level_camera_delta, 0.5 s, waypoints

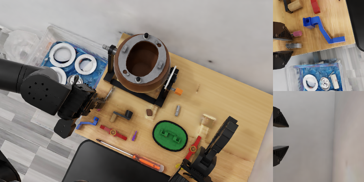R 272 684 64, 46 -50 74, 35 86 36, 44. L -146 867 172, 18 95 25, -81 0 58, 24. Camera 884, 0 97 23, 100 0 0

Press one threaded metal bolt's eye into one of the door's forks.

R500500500500500500501 L501499502500501500476
